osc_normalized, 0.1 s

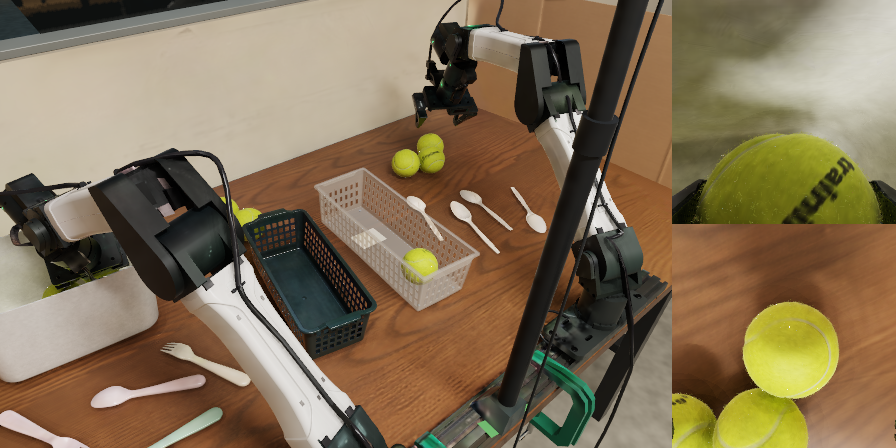R 545 -448 112, 38 -15 -91, -44 -90 -3, 92. L 571 346 72, 59 -26 -76, -25 -96 13, 64. Camera -193 437 655, 63 -49 -60, -61 -79 1

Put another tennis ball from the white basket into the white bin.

[0.000, 0.000, 0.000, 0.000, 0.000, 0.000, -1.00, 0.000, 0.000, 0.000, 0.000, 0.000, 0.000, 0.38]
